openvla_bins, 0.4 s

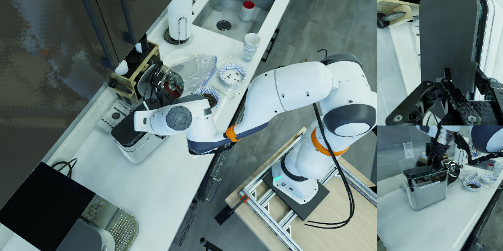R -166 -3 969, -41 5 91, 63 73 25, 39. Camera 1105, 0 -46 -89

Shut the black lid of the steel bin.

152 137 98 123 132 125 115
